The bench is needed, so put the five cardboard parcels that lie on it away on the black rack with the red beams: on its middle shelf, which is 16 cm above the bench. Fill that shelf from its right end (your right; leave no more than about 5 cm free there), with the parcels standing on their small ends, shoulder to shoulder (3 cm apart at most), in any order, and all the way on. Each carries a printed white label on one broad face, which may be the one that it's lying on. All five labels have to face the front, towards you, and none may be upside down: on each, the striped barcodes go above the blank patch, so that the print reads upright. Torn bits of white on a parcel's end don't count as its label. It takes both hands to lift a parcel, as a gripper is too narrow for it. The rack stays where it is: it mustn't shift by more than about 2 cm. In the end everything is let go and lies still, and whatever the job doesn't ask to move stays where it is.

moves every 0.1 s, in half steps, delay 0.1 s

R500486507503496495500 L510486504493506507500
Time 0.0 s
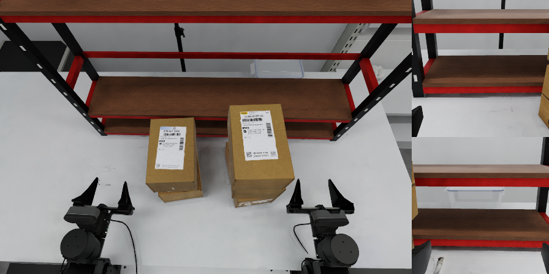C564 R571669295501499600600503499088 L424669297507508599600498493088

R500472514505492492500 L520470506484512514500
R498452522510484488500 L530452512483518520500
R493440526515480484500 L535452520478522524500
R490438527516478482500 L536454522477522526500
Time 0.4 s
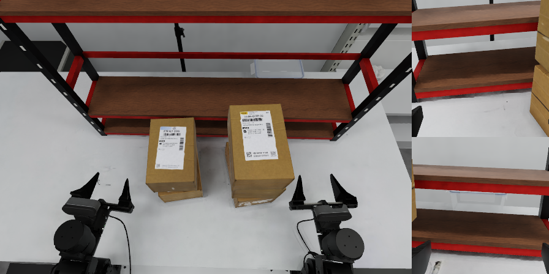C564 R572666299496499600600497504088 L428663299513519597599505485088

R488440526517478480500 L534454521477524526500
R486444522518476478500 L530454519477526526500
R484448521518476478500 L528456515477528526500
R480452516520476480460 L528458508478530524500
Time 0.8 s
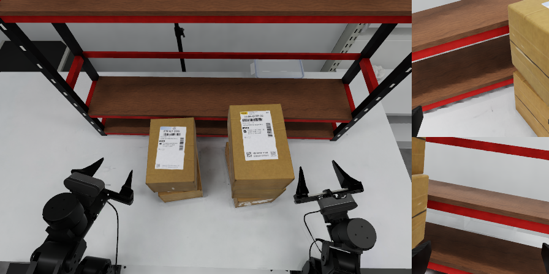C564 R571657304482492598597485517088 L434653304524537590594516469088

R481456512520476480460 L530462505479530522500
R480460506521476478460 L534464502478532519500
R481462504519476477460 L538466503478534519500
R479466503518476478463 L547470501478536517500
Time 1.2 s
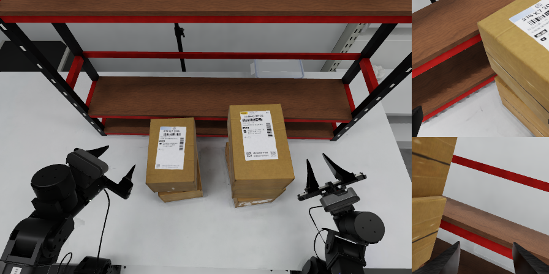C564 R568651307466485593591471529034 L440644306533552578583523449088

R480470502518478478480 L554474501478536517500
R478474501518478478500 L563480502477536514500
R478474501518478476500 L570482502478536512500
R486484500512486484500 L543492499486522508500
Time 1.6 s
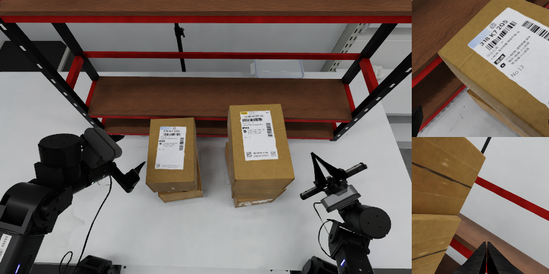C564 R564646307450480584581455538002 L451637308544566561567522429088

R487488501510488488500 L544496497487520506500
R485488502510486485500 L560492502487524506500
R486488500510486485500 L556494505487524506500
R485492502510486485500 L558498501487524506500
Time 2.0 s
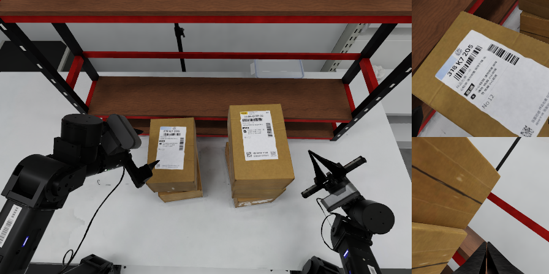C564 R561643308440479578572444541002 L461635309549573549555518418088

R482494503511484483500 L568496500487526506500
R482492503510484485500 L566498501486524503500
R482494503511484483500 L566504501486524503500
R481494504511486483500 L571506500486526503500
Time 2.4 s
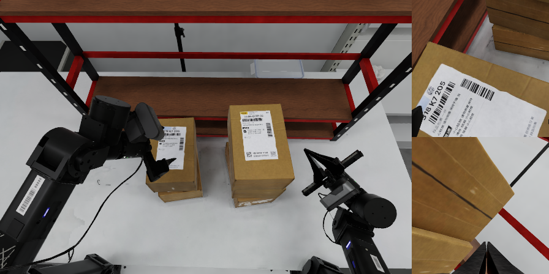C564 R558641308431481570561434542002 L473634310552577536542514410088

R481496504510486485500 L572508498489526503500
R488500504506490490500 L544506497492516502500
R491502504504492493500 L535506496493514500500
R491500504504492493500 L537506497493514500500
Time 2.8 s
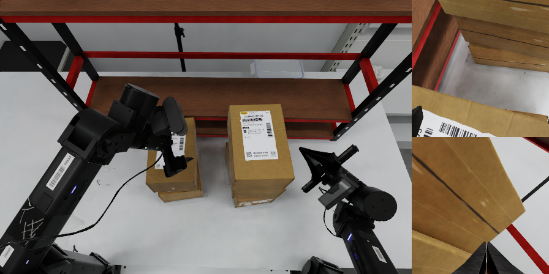C564 R555640308424482563552426542002 L483635310554580525530510405088

R491498504503494492500 L538510496493514500500
R492500505502494494500 L531510496493512500500
R495502504500496496500 L525508497496510500500
R495504504499496497500 L523508498496508500500
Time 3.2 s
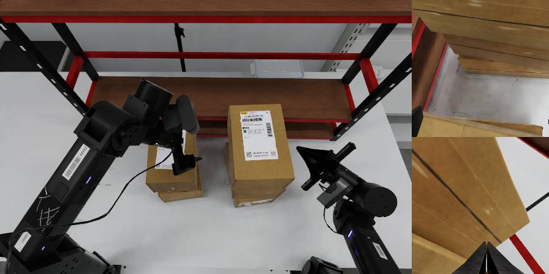C564 R553639309421484559546421540002 L490635310556581519523507403088

R495504504499496497500 L521506497496508500500
R497504505 L518506497496508500500
R497502505498496499500 L519508496494508498500
R497502505497496498500 L518508497494506498500
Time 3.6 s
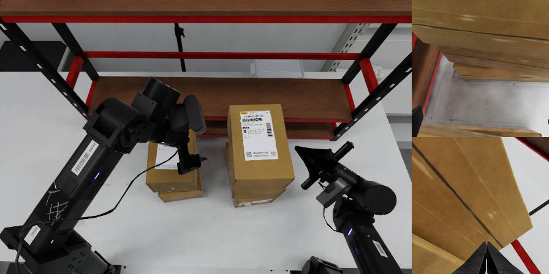C564 R552639309419484557543419540002 L493636310556581517520507402088

R500502504 L512506496496506500500
R501504503 L507506497
R501504503 L504506498
R502504504 L504506498
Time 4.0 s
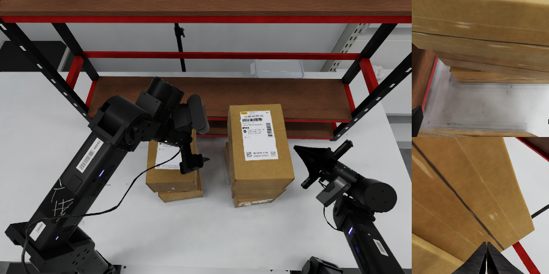C564 R552639309418486555541418540002 L494636310556581515518506402088

R502504504 L504504498
R502502501 L504504498
L503504499
hold
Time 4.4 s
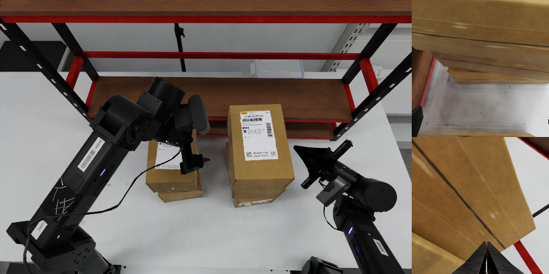C564 R552639309418486555541419541002 L495636310557581513517505402088

hold
hold
hold
R490498501505492496500 L529508499497510501500
R482498503507486493500 L558514499493522500500
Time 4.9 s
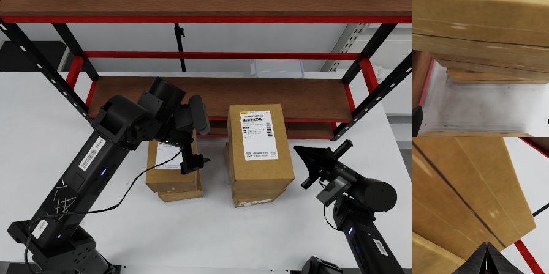C564 R552639309418486555541419542002 L496637310557581513516504401088

R477498499508482491500 L564520493493524500500
R478498498508484491500 L554520489493520500500
R479500496506490494500 L536508492498510499500
R481500497 L524504496
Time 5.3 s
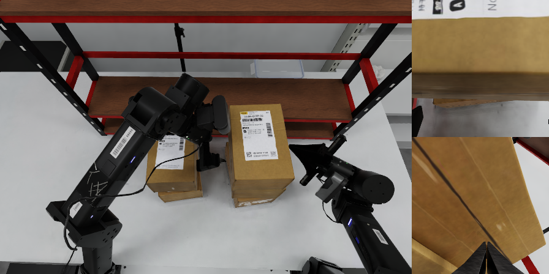C564 R548639310412488546534416542002 L507640310558581502503500400088

R480502494501498498500 L523496498499502497500
R478502493501496498500 L528496497499504494500
R477504488502492497500 L541492491500508488500
R476506482502488497500 L555484487500512481500
